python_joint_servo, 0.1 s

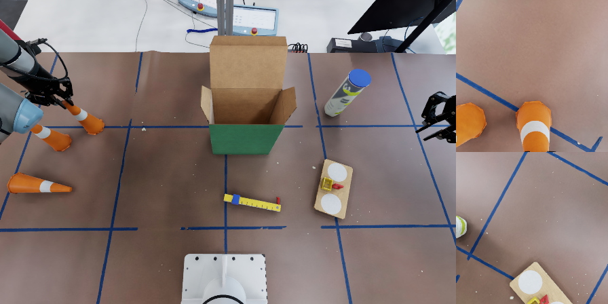R joints 70 -86 134 -119 130 88, 410 -508 322, 0 -1 -100, -87 -49 0, 22. L joints -68 -109 -90 -93 -132 -60, 608 529 170, 1 0 -100, 48 -88 0, 22. Camera 188 -8 796, 35 -1 -94, -2 -100 1
right.servo_j([1.219, -1.498, 2.331, -2.080, 2.266, 1.540])
right.gripper.move(0.022)
left.servo_j([-1.191, -1.906, -1.576, -1.619, -2.298, -1.055])
left.gripper.move(0.022)

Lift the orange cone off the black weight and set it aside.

right.gripper.move(0.021)
left.servo_j([-1.204, -1.908, -1.597, -1.586, -2.303, -1.040])
left.gripper.move(0.000)
